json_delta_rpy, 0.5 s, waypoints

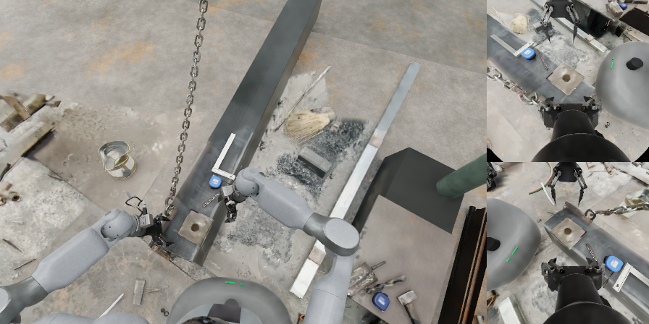R 462 106 368, -18 37 -91, 89 47 1, 96. L 344 304 361, 17 -37 -91, -91 -41 0, 96. Camera 150 -38 1524, 44 7 -89, 15 -99 0

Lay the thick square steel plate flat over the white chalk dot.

{"right": {"position": {"x": 4.8, "y": -4.4, "z": 2.7}, "rotation": {"roll": -0.2, "pitch": -0.3, "yaw": -0.4}, "grip": 1.00}, "left": {"position": {"x": -2.1, "y": 0.1, "z": -1.9}, "rotation": {"roll": 0.1, "pitch": 0.3, "yaw": 0.0}, "grip": 1.00}}
